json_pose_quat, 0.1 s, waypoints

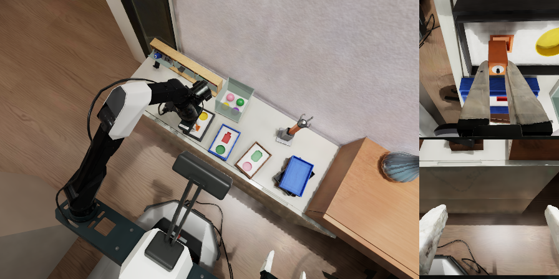R 143 -340 160, 82 -3 -56, -6 -100 -2, 101. L 409 154 62, 0 -18 -98, 100 2 -1, 17. Camera 203 -33 888, 22 13 -97, 50 -87 0
{"right": {"position": [0.143, -0.340, 0.160], "rotation": [0.003, 0.884, -0.030, 0.466], "gripper": 0.101}, "left": {"position": [0.409, 0.154, 0.062], "rotation": [0.061, 0.695, 0.713, -0.067], "gripper": 0.017}}

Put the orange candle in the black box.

{"left": {"position": [0.413, 0.155, 0.054], "rotation": [0.062, 0.690, 0.719, -0.055], "gripper": 0.004}}
